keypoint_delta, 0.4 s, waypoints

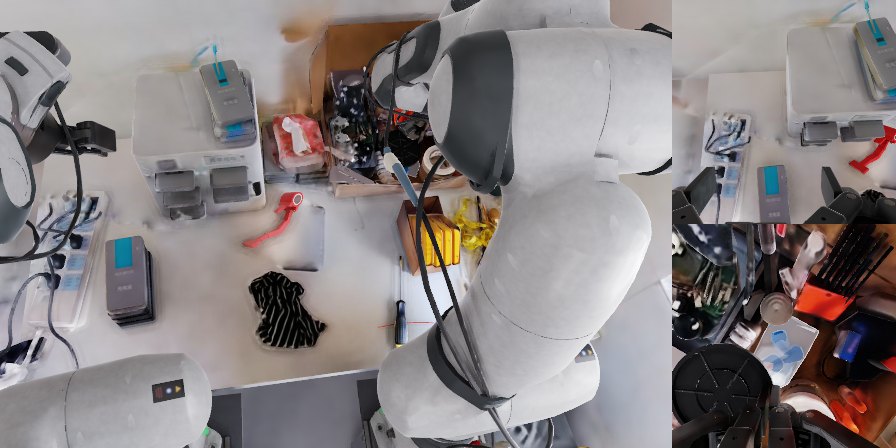R 229 816 665, -2 99 11, 78 -5 62, 5. L -321 557 401, -4 89 45, 99 -1 11, 89. Camera 934, 6 88 48, 100 -7 0

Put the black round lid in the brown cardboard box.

R506539519504499509496499503
